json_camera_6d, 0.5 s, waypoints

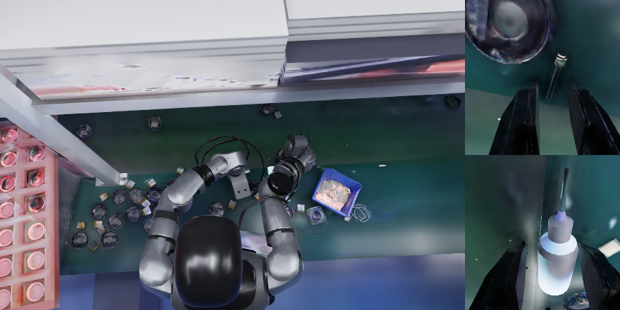R 156 47 1037, -16 41 90, 12 91 -39, 41. L 4 70 1031, -2 29 96, -95 29 -11, 22. Camera 1000, 0 -36 -93
{"right": {"position": [0.156, 0.047, 1.037], "rotation": [0.980, -0.042, 0.194, 0.117, 0.913, -0.391], "gripper": 0.041}, "left": {"position": [0.004, 0.070, 1.031], "rotation": [0.312, 0.910, -0.274, -0.950, 0.294, -0.107], "gripper": 0.022}}

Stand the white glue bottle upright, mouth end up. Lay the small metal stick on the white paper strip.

{"right": {"position": [0.156, 0.048, 1.037], "rotation": [0.980, -0.041, 0.195, 0.117, 0.911, -0.395], "gripper": 0.021}, "left": {"position": [0.003, 0.075, 1.034], "rotation": [0.311, 0.909, -0.277, -0.950, 0.290, -0.116], "gripper": 0.000}}
